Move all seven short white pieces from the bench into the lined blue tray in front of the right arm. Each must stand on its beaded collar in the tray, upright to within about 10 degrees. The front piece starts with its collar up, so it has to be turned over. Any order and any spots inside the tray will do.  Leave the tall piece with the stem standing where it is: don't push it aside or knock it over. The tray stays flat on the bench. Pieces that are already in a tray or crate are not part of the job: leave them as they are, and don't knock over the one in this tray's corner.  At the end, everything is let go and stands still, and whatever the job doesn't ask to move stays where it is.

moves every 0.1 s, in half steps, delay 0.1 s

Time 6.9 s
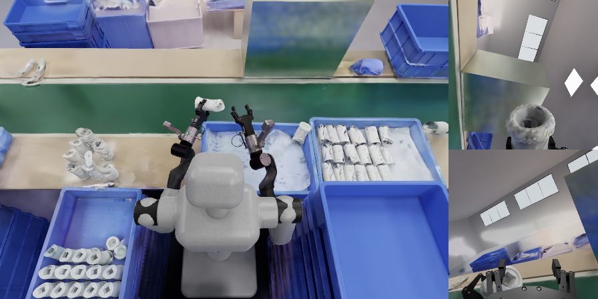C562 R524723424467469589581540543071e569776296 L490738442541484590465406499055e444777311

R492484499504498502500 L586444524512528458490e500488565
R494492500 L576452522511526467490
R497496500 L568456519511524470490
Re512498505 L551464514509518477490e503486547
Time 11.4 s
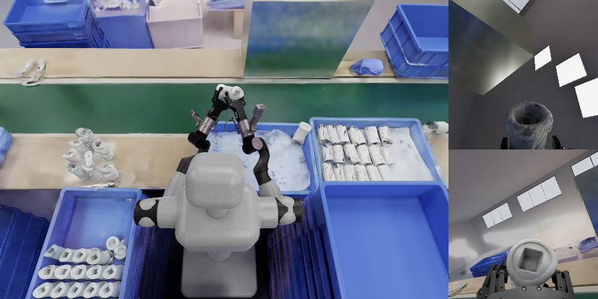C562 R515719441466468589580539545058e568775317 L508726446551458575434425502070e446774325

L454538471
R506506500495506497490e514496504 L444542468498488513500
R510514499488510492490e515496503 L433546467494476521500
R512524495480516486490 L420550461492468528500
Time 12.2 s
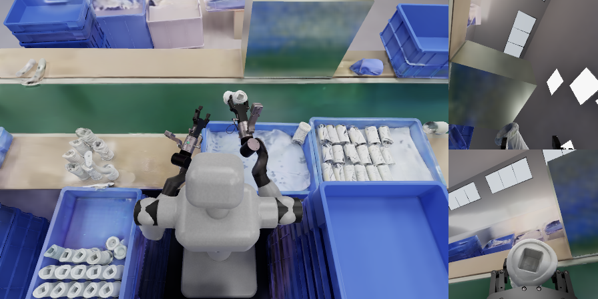C562 R522728440483493598593533518058e567775317 L481744432534478592462408492070e432776299

R546558471466528479490e492502499 L413554456484464537500
R556568461466526479490 L414550457483464535500
R565580453465524477490 L418548459482466534500
R568594453462522480490 L424544462482464534500
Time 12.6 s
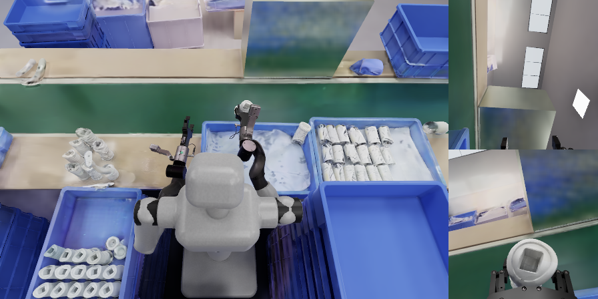C562 R535744432507523597598516489058e564776315 L460756423508498600492400498070e426774286

R570598459459524482490 L429542466482464534500
R558604469458520488490e478502490 L443536470482464531500
R549610480458518494490e477502498 L446532473483462530500
R533604490472512495490 L444524477480466530500
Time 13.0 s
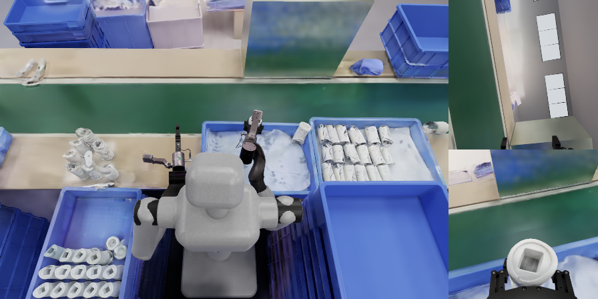C562 R548765426524548584596501472058e561777310 L446763416479509597516402513070e426773282

R516594497486506499490 L436522480477468532500
R507584496493500498490 L424510481477470535500
R502572496 L418512480475472532500
R500552497 L405508481470476533500
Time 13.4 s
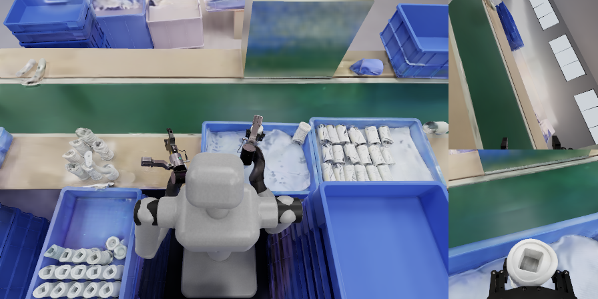C562 R550779426526553581595500470058e563777307 L433767412458517589532411533070e428773283

R500538497 L399504480469478534500
R502518499499500498514 L391496479466478534500
R502510499499500498513 L391498479465480532500
R500508497497500497511 L384492480463482531500e502504514
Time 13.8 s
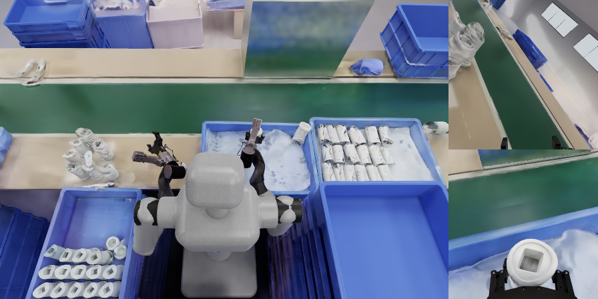C562 R550784426526553581595500470063e565777305 L412770407439526575544432559070e425773286

R500506497 L381496480459484529500e510506515
R499506498 L376502477457484523500
R499506498 L374502478457484523500
R498480491 L365502480456486522500e487502537
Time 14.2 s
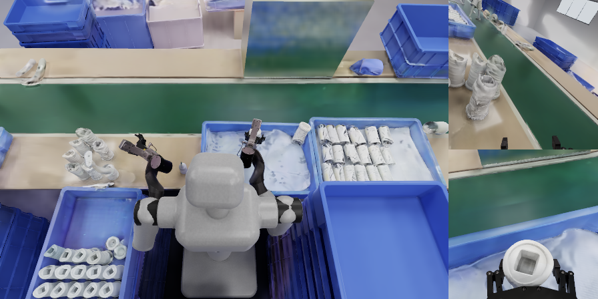C562 R550785425526553581595499470069e565777305 L389770403427534559547464580070e423774290

R496454483 L364508484453488519500e496504542
R493438482 L372520488462488511500
R498436486 L383526494468492509500
R528440492503502503500 L412528501480496507500e493498529
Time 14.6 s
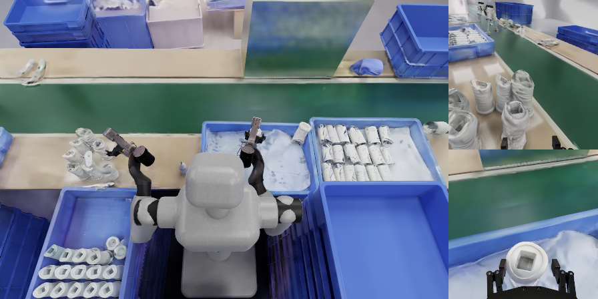C562 R549775422527554580595497470069e562777306 L361775400418541540543498590070e420773298

R556446498504502505500 L438526508490496503500e513506525
R564460501 L473522505
R557472502501502502500 L488506502
R531486503
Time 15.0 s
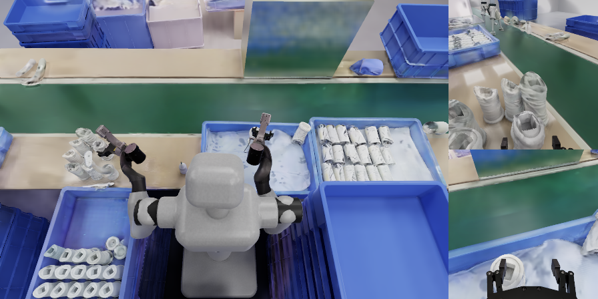C562 R558768421526553580595499470069e562777307 L353778401417542537542503591070e419773302

R514492501e515498506 Le515506503
Re514498504 Le515506503
hold
hold
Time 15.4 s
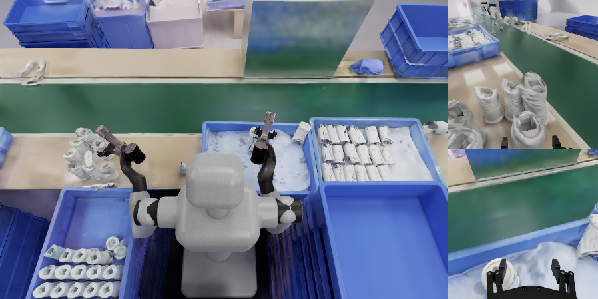C562 R561767422526553580595500469069e564777308 L353778401417542537542503591070e421774302

hold
hold
hold
hold
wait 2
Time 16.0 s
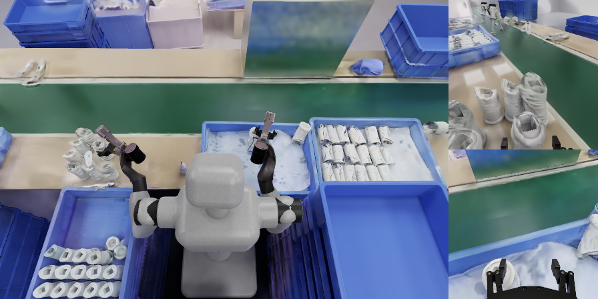C562 R561766422526553580595500469069e564777308 L353778401417542537542503591070e421774302

L485516504
L469532510
L462538511
L465534511e499500511
L476522509e503502510
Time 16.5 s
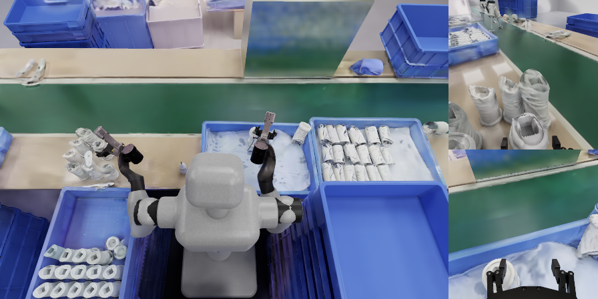C562 R561766422526553580595500469069e564777308 L348784403417542537542503591070e419773303

L487512506
L494502502501500502460
L497498500501500502460
L499500498500500500460
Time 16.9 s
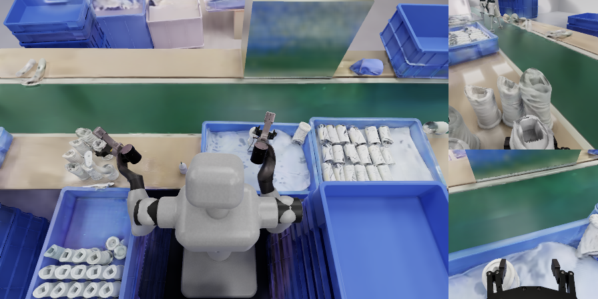C562 R561766422526553580595500469069e564777308 L345786404417542537542503591061e419773304

L499498498500500500460
L499498498500500500460
hold
L500478500
L500456500
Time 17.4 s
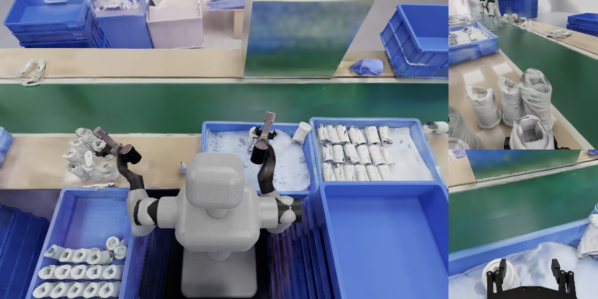C562 R561766422526553580595500469069e564777308 L345786404417542537542503591061e419773304

L501446504
L505452506503504500490
L533462514503516500490
L555464522501524502490e507504481
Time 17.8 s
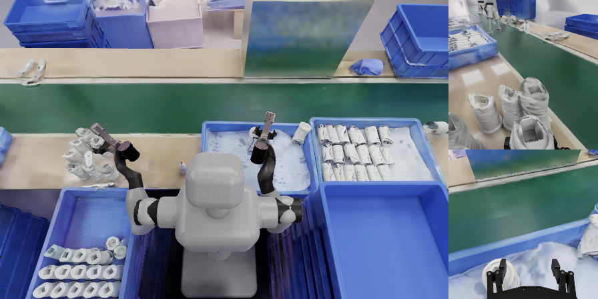C562 R561766422526553580595500469069e564777308 L348777405419542541546503589061e419773304

L588468530500538500490e504502468
L610466538502546499490
L623466540501552502490
L627466542501554502490
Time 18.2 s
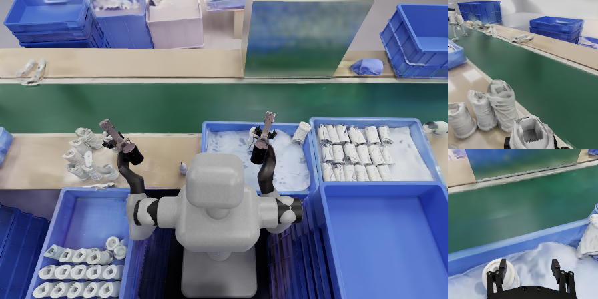C562 R561766422526553580595500469069e564777308 L365771412433543561568502574061e418772299

L629470538498554501490
L627470536500552503490
L629470535501552502490
L631472534500554500490
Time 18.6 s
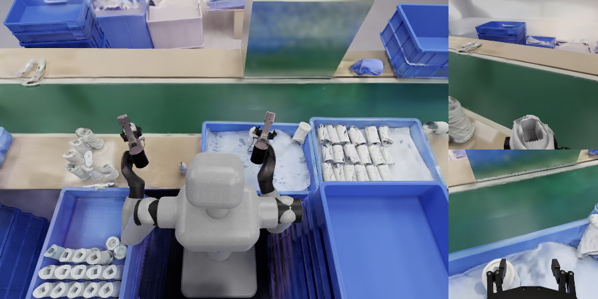C562 R561766422526553580595500469069e564777308 L395765421464542583592502538061e410768295

L631472531501554502490e441464511
L631472528501552502490e439460520
L631472525501552502490
L632470522503550503490
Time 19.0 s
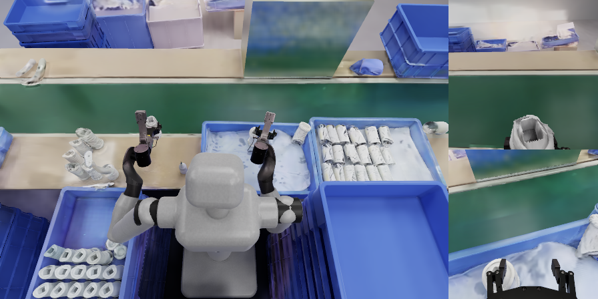C562 R561766422526553580595500469069e564777308 L422761426498543590600502501061e400762298

L632472517501550502490
L634476516501550502490
L631476512501548502490
L632474511501546502490e481468574
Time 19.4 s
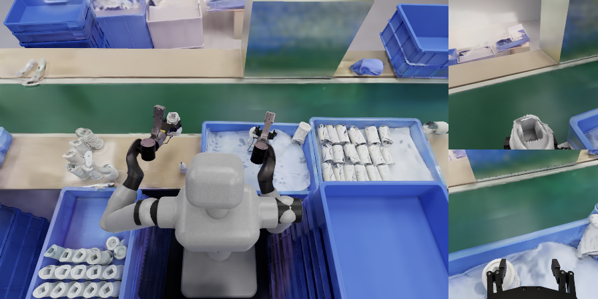C562 R561766422526553580595500469069e564777308 L446757429527543586595502469061e395757307

L633474508503546500490e491470579
L633474506503546500490
L633484503503542500490
L636488503503542500490
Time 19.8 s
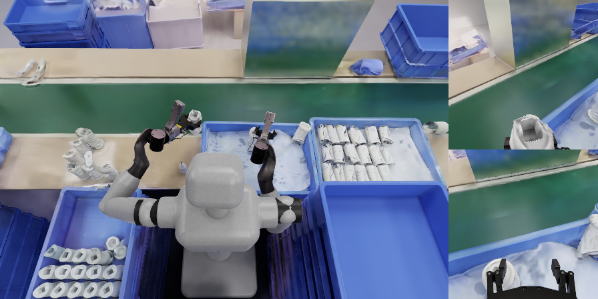C562 R561766422526553580595500469069e564777308 L473754429553543573580503440061e394752322

L639502500502540499490
L635510501502536499490
L635528499502530499490
L632538498502526499490
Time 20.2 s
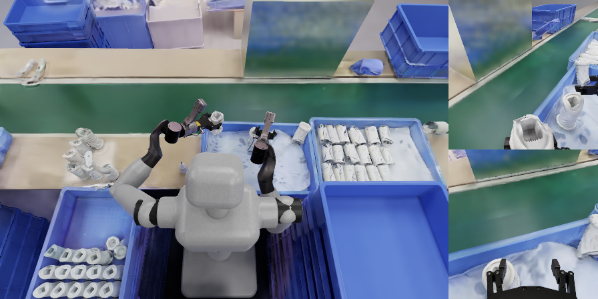C562 R561766422526553580595500469069e564777308 L503757429572542555560503420061e404752338

L618548494499524498490
L601552496500520500490
L562556500500512500490
L534558497500506500490
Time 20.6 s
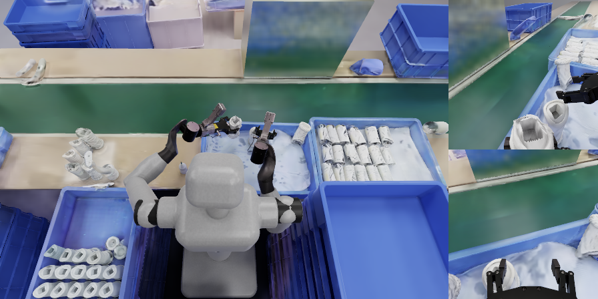C562 R561766422526553580595500469069e564777308 L523768428579542544548503412061e414754345

L511562501
L506566498
L503550497
L503536497
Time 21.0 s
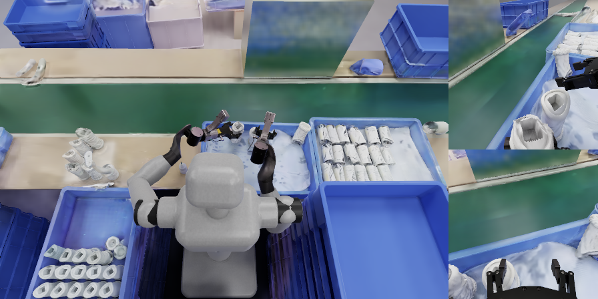C562 R561766422526553580595500469069e564777308 L524779429579542545548503412061e416756344

L504514499500502497514
L504504499500502497510
L503498500500500500509
hold
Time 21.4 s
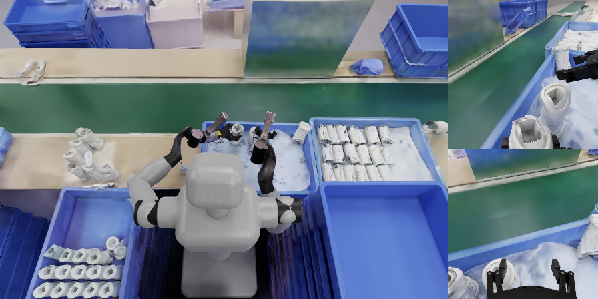C562 R561766422526553580595500469069e564777308 L524782429579542544547503412070e416757343

hold
L503498500
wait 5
L485484492
L470468483
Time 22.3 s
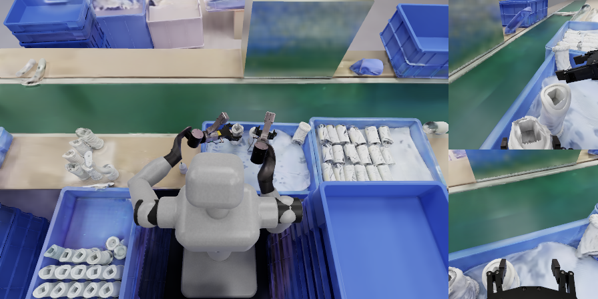C562 R561766422526553580595500469069e564777308 L524780428579542544547503412070e415756343

L462462480
L465468480
L454478473500502500500
L443486467500504500500
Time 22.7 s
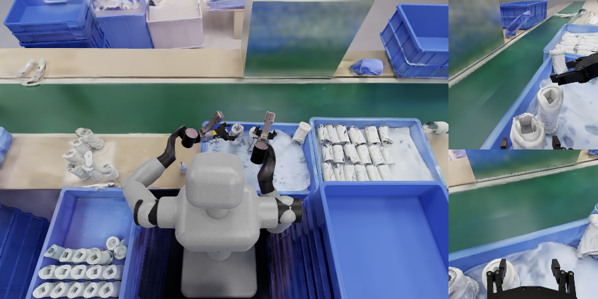C562 R561766422526553580595500469069e564777308 L517774424580542544547503412070e408754340

L419494451498506501500
L403496438497508503500
L387502431497510505500
L381504428498510504500
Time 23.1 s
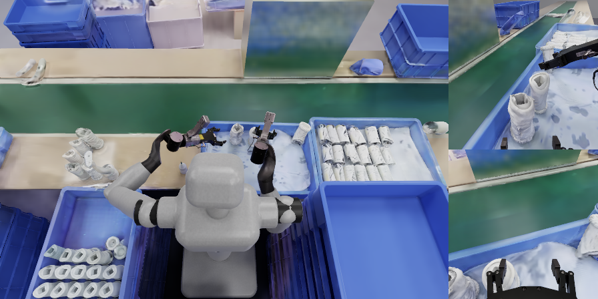C562 R561766422526553580595500469069e564777308 L501772414582543539542502409070e395748329

L377508426498506504500
L379512424497504505500
L380516423495500507500
L379520424495496507500
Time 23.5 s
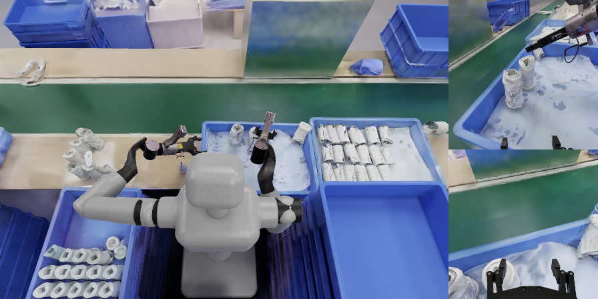C562 R561766422526553580595500469069e564777308 L475772397583544535538502407070e378726311

L380526423495490507500
L383530423495486507500
L383536421492484506500
L380538420490480506500
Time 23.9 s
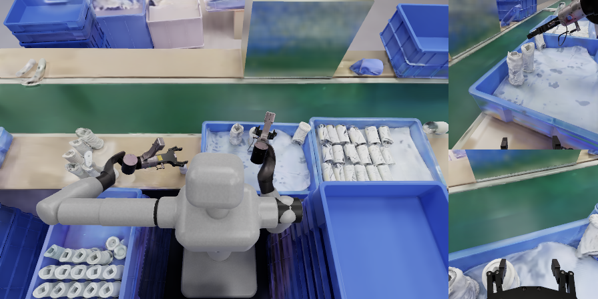C562 R561766422526553580595500469069e564777308 L452775384579545542546502411070e374696302

L380536420491476505500
L380534420491474505500
L377536423491470505500
L376536427493468504500
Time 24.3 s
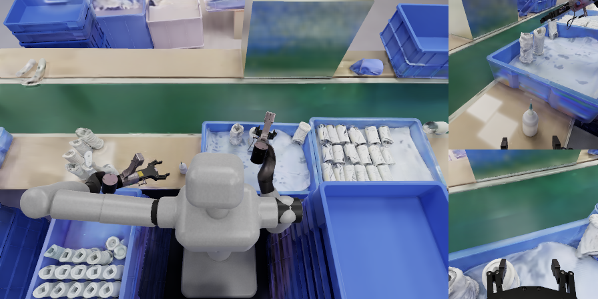C562 R561766422526553580595500469069e564777308 L429780369569548554562500421070e378678302

L377532429493466501500
L374530431493466501500
L369524438493468504500
L369518443493470504500
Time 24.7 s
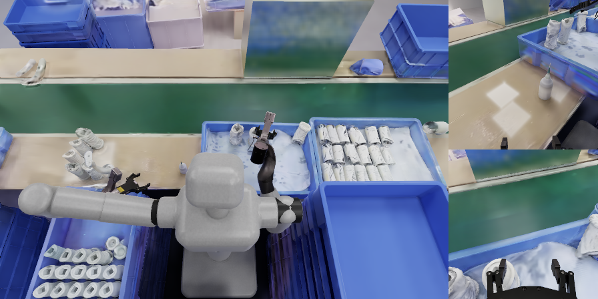C562 R561766422526553580595500469069e564777308 L407785358557550566577497436070e379675302

L366510453494472502500e494512474
L364504460494474502500e494516465
L361490481497474503500
L363484490497476503500
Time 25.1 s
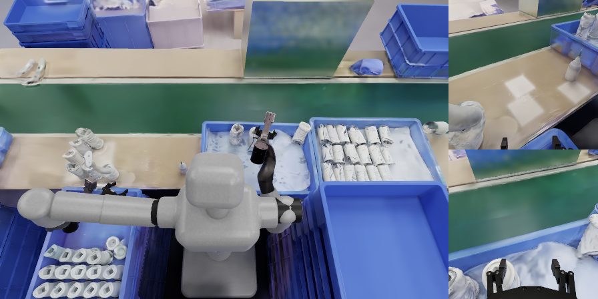C562 R561766422526553580595500469069e564777308 L376785350540553575589496455070e378677298

L365476501497480503500
L367468513497484503500
L367458526498486504500
L371456533498488504500
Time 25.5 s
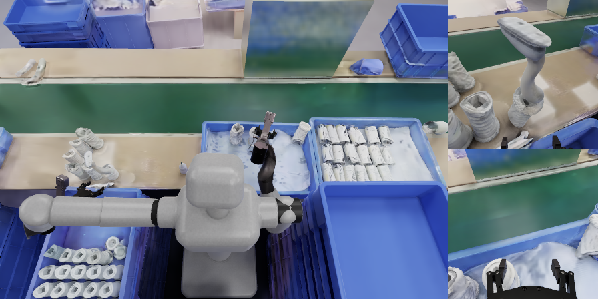C562 R561766422526553580595500469069e564777308 L353780351531555578594495466070e377680295

L374458543500488503500
L374464549500488503500
L395482549500490503500
L415496551501490504500
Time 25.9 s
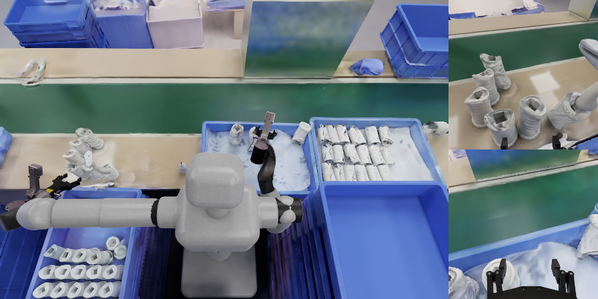C562 R561766422526553580595500469069e564777308 L328773359524557579597495474070e375688296

L452516546501494502500
L478526539
L495520522
L496504508
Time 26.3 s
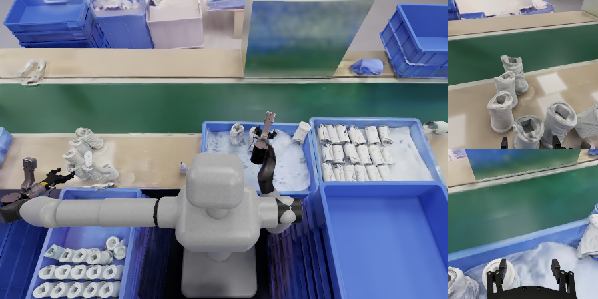C562 R561766422526553580595500469069e564777308 L319777367521556580597496478070e373699299

L497498500
hold
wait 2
L508518512
L513538525
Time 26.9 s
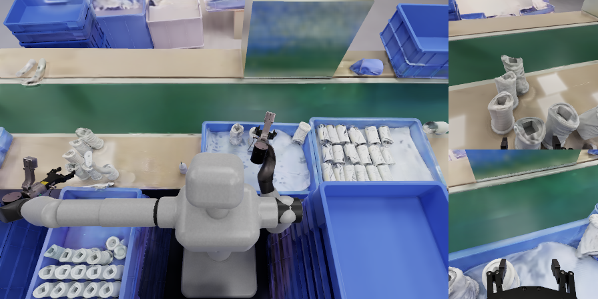C562 R561766422526553580595500469069e564777308 L319777367520557580597497478070e373701299

L516546531
L512542529
L504526520
L503512513
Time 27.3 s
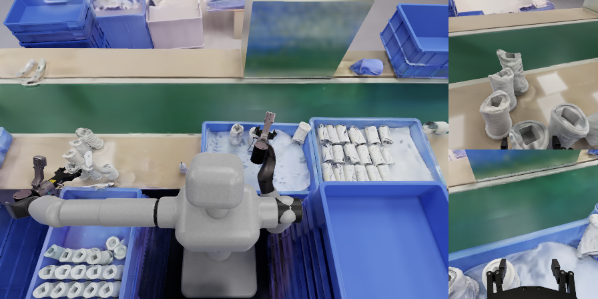C562 R561766422526553580595500469069e564777308 L322786373521557580597496478070e373706301

L500502506500500503460
L500500503500500503460
L498498501500500500460
L498498501500500500460
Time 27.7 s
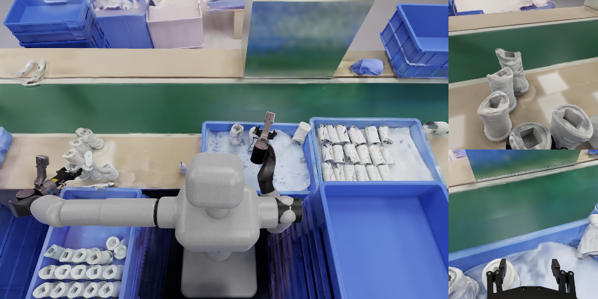C562 R561766422526553580595500469069e564777308 L322787374520557580597497478056e373707301

L498498501500500500460
L498498501500500500460
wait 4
L493478501
L486456499
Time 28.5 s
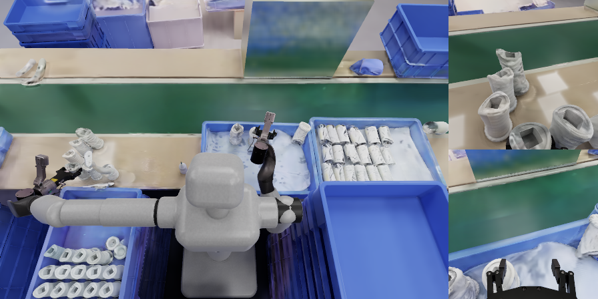C562 R561766422526553580595500469069e564777308 L322786374521557579597496477056e373706301

L480438501
L480436501498498504490
L487416506490498503490
L491396508485498504490
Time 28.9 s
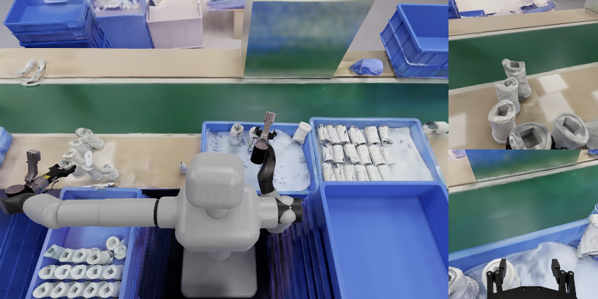C562 R561766422526553580595500469069e564777308 L319775374520560577597496478056e373700299

L493378516485498507490
L501384517484500506490
L529394531490504503490
L552406540497510503490
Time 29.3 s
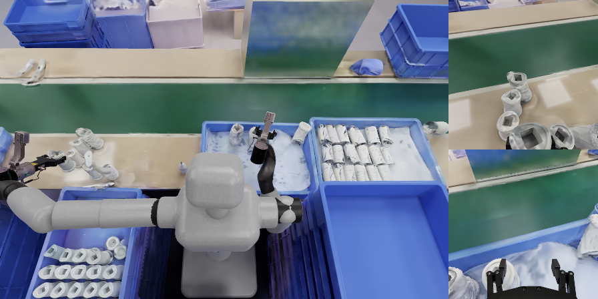C562 R561766422526553580595500469069e564777308 L319754376517569570598497479056e375687295

L584424550504516499490
L603438557510520497490
L618454563516522494490
L621464566519522492490e502504472
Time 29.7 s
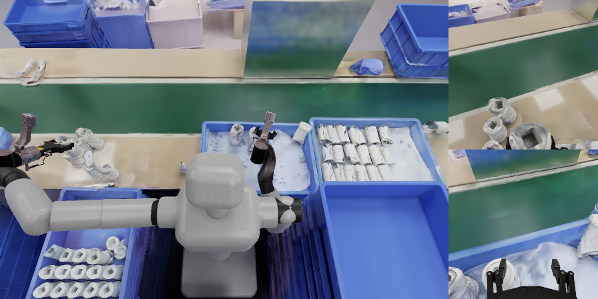C562 R561766422526553580595500469069e564777308 L338738388527565571594497467056e379678292

L627474560521522490490e497518471
L633476561522522489490
L636484550517520489490
L635490543514518491490
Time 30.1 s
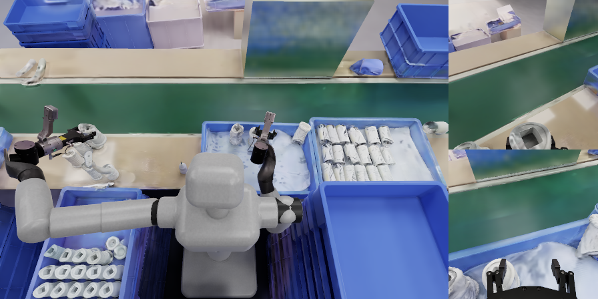C562 R561766422526553580595500469069e564777308 L364735400541553574588496453056e379679287

L638496533510514494490
L640498526508512494490e497516481
L643504515505510496490e498518479
L645510511505508496490
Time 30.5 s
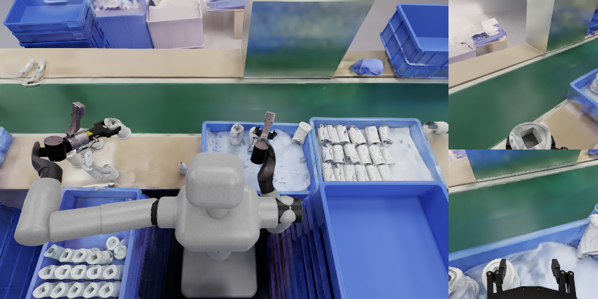C562 R561766422526553580595500469069e564777308 L391735406548548573585496447056e379680285

L645516501500508497490
L644518497499506498490
L645514498500508500490
L648512498500512497490e481540521
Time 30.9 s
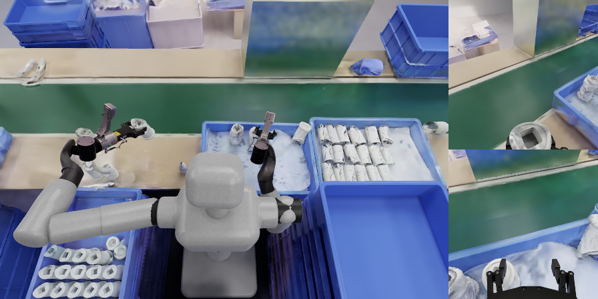C562 R561766422526553580595500469069e564777308 L418738407550548572583497444056e378683286

L649506505500518497490e474560540
L648498511503522497490
L646494515506526498490
L646500515503530497490
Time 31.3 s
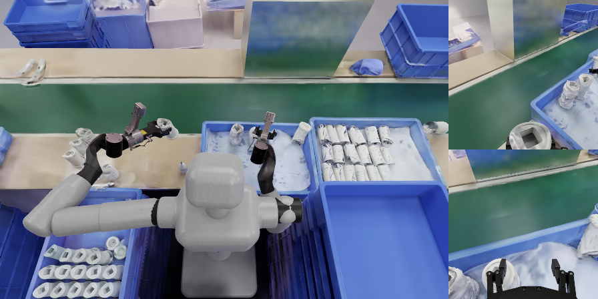C562 R561766422526553580595500469069e564777308 L443739409558547566576497435056e375694294

L644510509502528499490
L642520503500524500490
L642532495498520501490
L641538491497518500490
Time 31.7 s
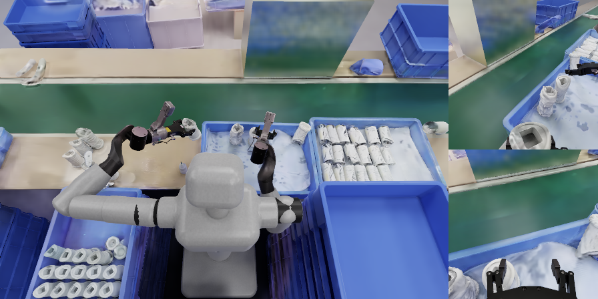C562 R561766422526553580595500469069e564777308 L473745411568549555563498423056e377720316

L638546483496516501490
L634552481495514504490e574592587
L632556480495514507490e584584581
L634560479494514505490
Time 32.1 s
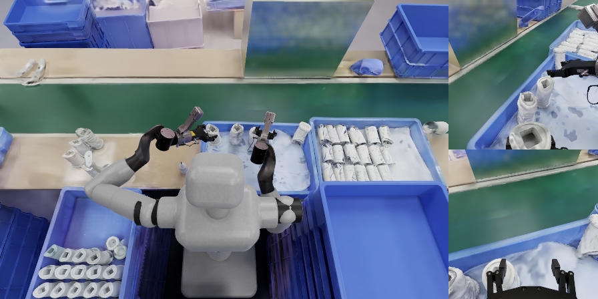C562 R561766422526553580595500469069e564777308 L499756408571553547556498417056e389737333

L617562480495512504490
L601560483495510504490
L565560490497506503490
L538556492
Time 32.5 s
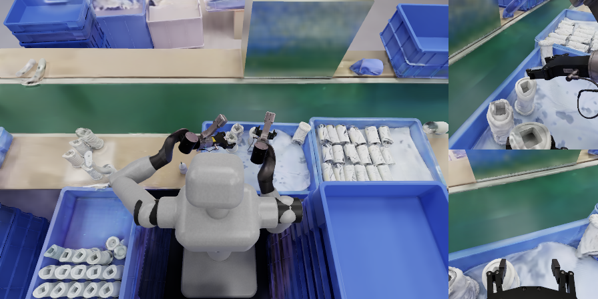C562 R561766422526553580595500469069e564777308 L518768406572556541551498414056e402746342

L512564495
L506568492
L502556496
L500540497
